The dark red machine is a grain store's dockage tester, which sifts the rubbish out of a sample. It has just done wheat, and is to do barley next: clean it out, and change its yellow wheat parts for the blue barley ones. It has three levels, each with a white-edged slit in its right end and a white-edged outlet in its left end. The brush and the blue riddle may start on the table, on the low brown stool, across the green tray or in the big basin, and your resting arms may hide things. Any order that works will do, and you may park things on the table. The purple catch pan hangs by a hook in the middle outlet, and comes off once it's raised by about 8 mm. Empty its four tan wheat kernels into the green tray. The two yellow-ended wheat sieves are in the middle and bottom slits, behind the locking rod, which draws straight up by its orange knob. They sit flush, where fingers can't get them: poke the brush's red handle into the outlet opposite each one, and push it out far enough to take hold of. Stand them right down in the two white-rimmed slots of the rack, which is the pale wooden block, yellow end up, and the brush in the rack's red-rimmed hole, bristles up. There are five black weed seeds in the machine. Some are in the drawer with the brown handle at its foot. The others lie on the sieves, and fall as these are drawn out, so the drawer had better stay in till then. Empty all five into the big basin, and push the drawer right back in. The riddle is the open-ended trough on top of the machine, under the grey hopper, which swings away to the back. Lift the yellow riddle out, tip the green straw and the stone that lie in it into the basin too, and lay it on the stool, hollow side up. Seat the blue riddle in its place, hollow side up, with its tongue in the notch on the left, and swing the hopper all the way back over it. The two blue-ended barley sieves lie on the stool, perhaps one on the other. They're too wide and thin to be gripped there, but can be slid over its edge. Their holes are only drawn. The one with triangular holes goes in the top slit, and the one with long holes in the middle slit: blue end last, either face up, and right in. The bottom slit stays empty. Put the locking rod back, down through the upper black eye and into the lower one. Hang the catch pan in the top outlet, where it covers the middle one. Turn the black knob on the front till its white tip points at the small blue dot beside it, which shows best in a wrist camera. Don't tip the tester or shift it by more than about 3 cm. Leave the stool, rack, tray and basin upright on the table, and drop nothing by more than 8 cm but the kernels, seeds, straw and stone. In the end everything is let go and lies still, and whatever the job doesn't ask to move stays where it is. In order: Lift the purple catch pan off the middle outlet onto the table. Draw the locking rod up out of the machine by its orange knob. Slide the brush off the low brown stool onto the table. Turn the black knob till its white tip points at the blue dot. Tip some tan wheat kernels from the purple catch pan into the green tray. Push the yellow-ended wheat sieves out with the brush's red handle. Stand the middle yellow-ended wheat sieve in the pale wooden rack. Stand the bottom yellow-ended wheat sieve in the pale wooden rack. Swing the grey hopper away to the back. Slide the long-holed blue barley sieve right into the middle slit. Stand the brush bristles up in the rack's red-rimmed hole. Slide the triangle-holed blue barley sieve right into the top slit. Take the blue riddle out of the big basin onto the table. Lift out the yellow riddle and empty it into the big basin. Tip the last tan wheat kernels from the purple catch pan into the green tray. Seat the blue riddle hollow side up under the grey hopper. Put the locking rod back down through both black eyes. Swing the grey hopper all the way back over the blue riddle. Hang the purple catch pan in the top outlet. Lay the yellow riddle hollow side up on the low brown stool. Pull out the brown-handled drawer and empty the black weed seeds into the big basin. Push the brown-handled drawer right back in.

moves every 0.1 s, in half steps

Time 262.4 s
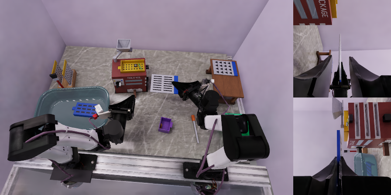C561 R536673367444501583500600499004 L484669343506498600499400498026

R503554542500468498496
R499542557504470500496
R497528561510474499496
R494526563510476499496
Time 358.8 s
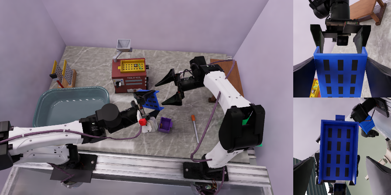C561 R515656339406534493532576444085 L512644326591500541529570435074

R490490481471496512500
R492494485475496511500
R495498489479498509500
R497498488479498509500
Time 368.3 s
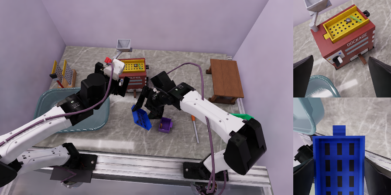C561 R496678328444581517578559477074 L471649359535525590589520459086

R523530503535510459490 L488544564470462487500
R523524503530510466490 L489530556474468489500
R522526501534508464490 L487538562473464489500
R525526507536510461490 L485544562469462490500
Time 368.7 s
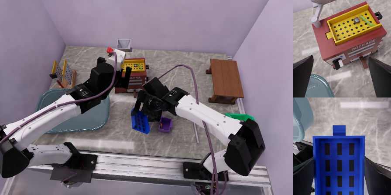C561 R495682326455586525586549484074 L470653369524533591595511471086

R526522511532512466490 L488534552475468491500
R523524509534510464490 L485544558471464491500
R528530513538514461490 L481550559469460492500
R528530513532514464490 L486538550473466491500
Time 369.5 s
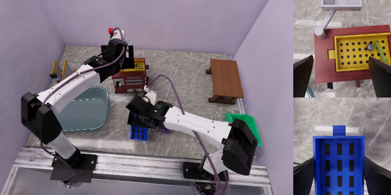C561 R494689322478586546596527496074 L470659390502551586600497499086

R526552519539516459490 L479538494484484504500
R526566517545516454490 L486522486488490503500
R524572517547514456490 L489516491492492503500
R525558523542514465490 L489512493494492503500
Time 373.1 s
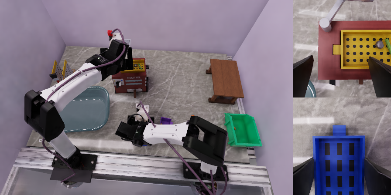C561 R497712323505573569600500493074 L467663389497556583600498505081

R500498500500500500512 L500500500500500500460
R500498500500500500512 L500500500500500500460
R494496503 L500500500500500500474
R492496503 L500500500500500500478
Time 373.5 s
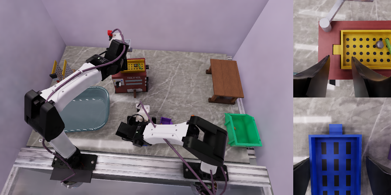C561 R498712323507573568600497493085 L467663389497556583600498505028

R492496503 L500500500500500500489
R492496503
R492496503
R492496503
R492496503
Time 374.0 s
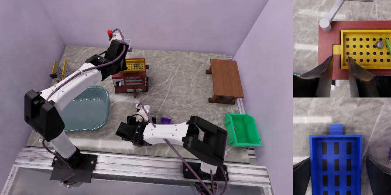C561 R498712323506573568600498493085 L467663389497556583600498505022

R494496503
R494496501
R498496500
hold
R498482498 L503504512502502500500
R500466496 L507510523504502498500
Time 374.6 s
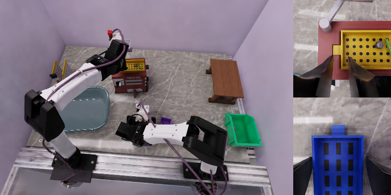C561 R498712323505573568600499493085 L468663389497556583600497505022

R501442492 L506520530502502500500
R503422490 L500528530
R521414491506504499500 L494522521
R547418492514510496500 L494510515
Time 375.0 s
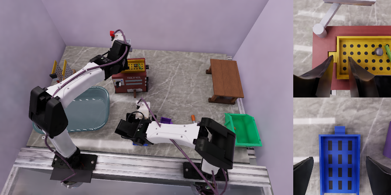C561 R498702323504572569600502493085 L469666393497555583600497505022

R560440495513514492500 L493504507
R576464499519518490500 L497508506
R587490502521520487500 L497514510500502500500
R591504501523520487500 L497518512
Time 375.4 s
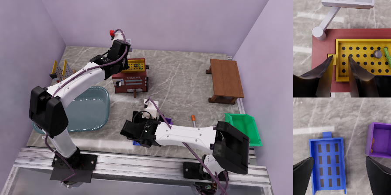C561 R507695322509566574599501487085 L469666394498554584600496505022

R569500502519516490500 L497520510
R551502504517514494500 L493524505
R539506503515512494500 L490526501
R538514501513510494500 L488528499
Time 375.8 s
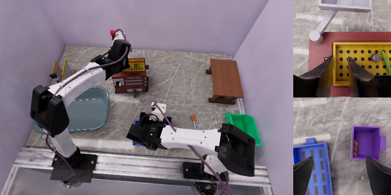C561 R515696322515561578598500481085 L470666395498552585600495505022

R532514500511508495500 L486534498495500505500
R524508501512506497500 L485536494493500505500
R521506504512506499500 L485536494491500505500
R519506504512506499500 L485540492491500507500
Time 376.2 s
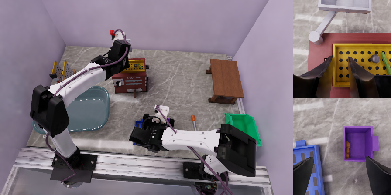C561 R518698322518558579598499478085 L470667396498552585600495505022

R521506504512506499500 L483542492491500507500
R516504502510506499500 L483540492491500507500
R512502503508504499500 L483538492491500505500
R506498501506502499500 L485534494493500505500
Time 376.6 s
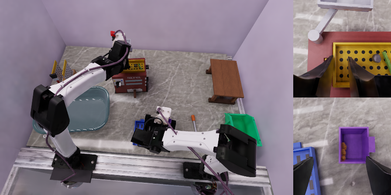C561 R520699322520556580597500477085 L470668396498553585600495505022

R506498501506502499500 L485534494493500505500
R506498501 L485534494493500505500
R506498501 L485534494493500505500
R506500501 L487528493493502505500
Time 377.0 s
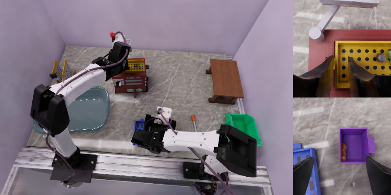C561 R520699322520555581597501476085 L469670395497554584600496506022

R504500500 L492516497494502503500
R504502500 L498506498
hold
R504502500
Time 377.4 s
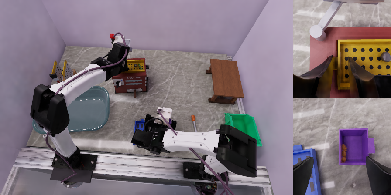C561 R520699322520554582597501476085 L468672395497555583600497505022

R504504500
R504504498
R504504500
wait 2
R514506480500502502500 L500500498500500502478
R525512461501504508500 L500500498500500502478
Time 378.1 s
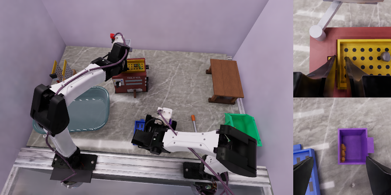C561 R521700321520554582597501476085 L468672395497555583600498505009

R529538458500502504500 L500500498500500502487
R526554469500500500500 L506500497
R513542488 L506500497
R500526498 L504500498
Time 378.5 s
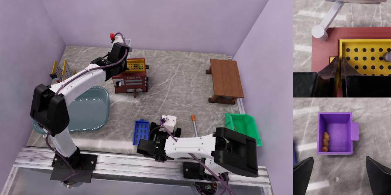C561 R527706316522554581597497476085 L467672395496555583600498505003

R478514517503498510500 L504482498
R468514534503494512500 L502464498500500496498
R484520536503498508500 L490442481501502492498
R502520536500502502500 L479422462501502490498
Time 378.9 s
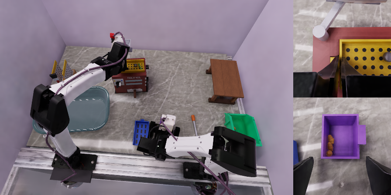C561 R526709319520554582597501476085 L467671395496556583600498506003

R507518525 L477420456503504488498
R502512514 L464414434503506490498
R495508509 L451418409501508494498
R491504505 L442430406503506496498
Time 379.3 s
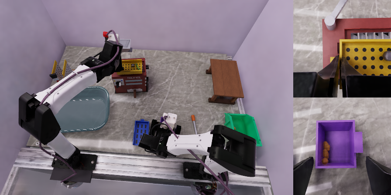C561 R527710321521554582597500475085 L463663386502557582600494502004

R493504505 L454450433
R495506505 L452462439502504500498
R495506505 L450466439502504502498
R496506502 L441468429502506502498
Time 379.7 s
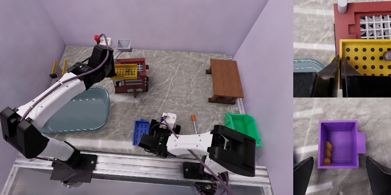C561 R526710321520553582597500476085 L457660376504558581600495499004

R496506500 L451462441506504501498
R498504498 L443460448508508499498
R500504498 L436472453508512501498
L423488447504516503498
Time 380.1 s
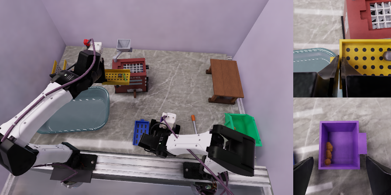C561 R526710322520553582597500476085 L449658368506557582600495496004

L440486457506514501498
L444488468508520501498
L443500481508526503498
L428516485507530505498
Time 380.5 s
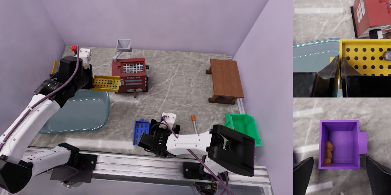C561 R526710322520554582597500476085 L437661361510559580599497490004

L447502492510526503498
L458496503514532502498
L461496515518536502498
L450510518518540502498
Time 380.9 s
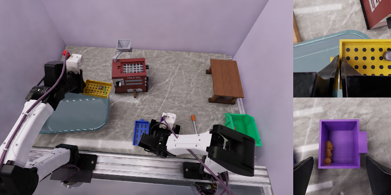C561 R526711321520554582597500476085 L426667360516561578598498481004

L456504517516532502498
L462502521519536504498
L467504526519542504498
L451520528517542504498
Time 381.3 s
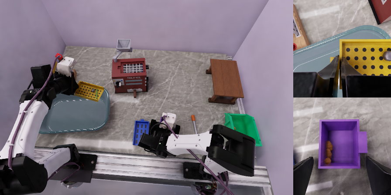C561 R526711321520554582597500476085 L417671361525560576595499470004

L456518523515534504498
L460518523517536506498
L462514523519540506498
L449522526517542506498
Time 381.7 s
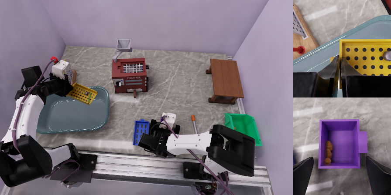C561 R526711321520554582597500476085 L408678363533560573591501459004

L454516522515534504498
L468496518522534515498
L480466517533536526498
L495440511541528537498
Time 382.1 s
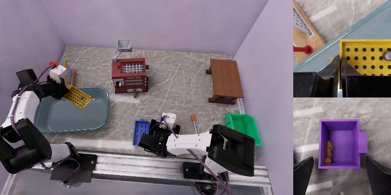C561 R526711321520554582597500476085 L401684364538560570585507448004

L509428505543520543498
L524418497546514549498
L525418493544508551498
L524426495540504552498
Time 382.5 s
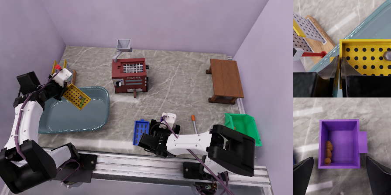C561 R526711321520554582597500476085 L405675362532553578576534446004

L514434496538500552498
L513442492538496552498
L515442490538494552498
L518444486540494552498
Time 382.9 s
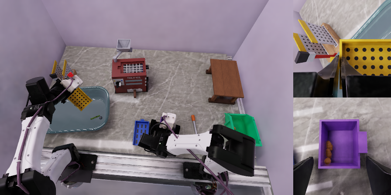C561 R526711321520554582597500476085 L411670359523548585564558450004

L518442486542492551498
L503452494535490536498
L499452494532488534498
L496452498532488530498
